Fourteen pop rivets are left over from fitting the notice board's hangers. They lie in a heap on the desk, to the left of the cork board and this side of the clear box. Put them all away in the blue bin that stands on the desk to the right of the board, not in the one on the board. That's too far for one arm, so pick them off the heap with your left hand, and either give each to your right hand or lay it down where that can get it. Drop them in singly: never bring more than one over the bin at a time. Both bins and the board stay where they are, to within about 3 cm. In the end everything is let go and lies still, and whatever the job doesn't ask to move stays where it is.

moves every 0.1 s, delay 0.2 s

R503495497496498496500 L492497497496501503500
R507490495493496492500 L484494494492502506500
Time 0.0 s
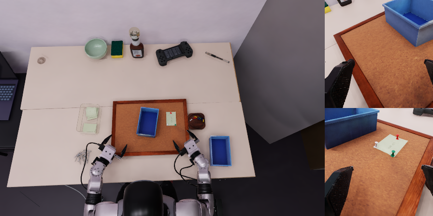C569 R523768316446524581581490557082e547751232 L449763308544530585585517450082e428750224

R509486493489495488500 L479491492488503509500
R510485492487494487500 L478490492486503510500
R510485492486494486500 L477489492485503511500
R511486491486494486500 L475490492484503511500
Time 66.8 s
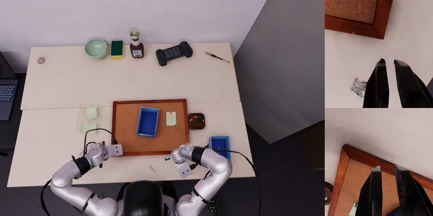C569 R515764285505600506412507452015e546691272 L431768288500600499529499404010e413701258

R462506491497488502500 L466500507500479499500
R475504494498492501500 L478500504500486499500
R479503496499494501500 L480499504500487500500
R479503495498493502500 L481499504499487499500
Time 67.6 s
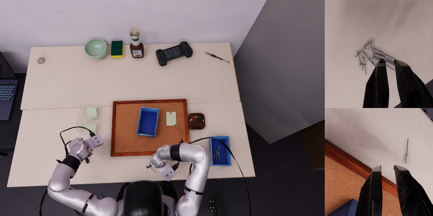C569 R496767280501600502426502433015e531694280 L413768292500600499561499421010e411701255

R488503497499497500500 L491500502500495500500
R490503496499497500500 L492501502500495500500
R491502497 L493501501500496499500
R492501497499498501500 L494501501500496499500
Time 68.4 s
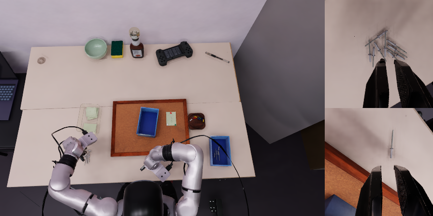C569 R489768279500600501431501428015e525695281 L407768293500600499569499428010e411702256

hold
hold
hold
hold
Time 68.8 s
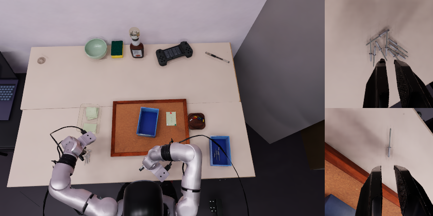C569 R488768278500600501431501428015e524695281 L407768293501600498570498429010e412702256

hold
hold
hold
R498511499 L503509502
R495521498500502500500 L506519504
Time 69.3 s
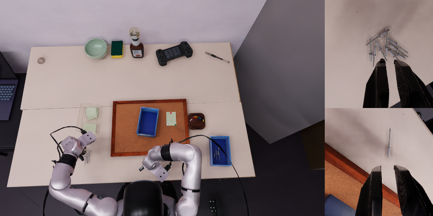C569 R488768278501600501431501428015e524696282 L407768294501600498570498429010e412703256

R495527501 L508524506
R497527504502503500500 L508523506
R499521505 L504517505
R501516505 L502512503
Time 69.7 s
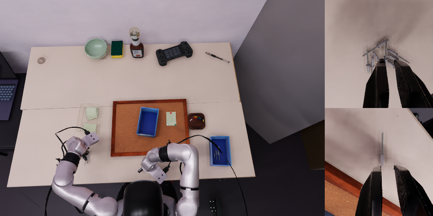C569 R486775276500600498430499429015e521701283 L409775294501600497569497428010e413706259

R502510504 L500506502
R502506503 L500503501
R502504502
R502504502
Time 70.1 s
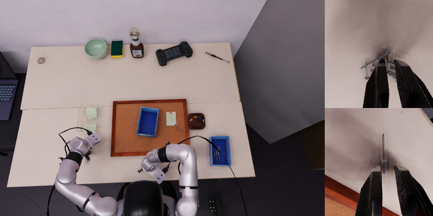C569 R486780277500600499429499430015e520705283 L410779295501600498570498428010e414709260

R502503502501499499484 L501500500501499500490
R502503502501500499484 L501500500501499500490
R505499505502500498500 L501497499
R505496505502501498500 L500494499
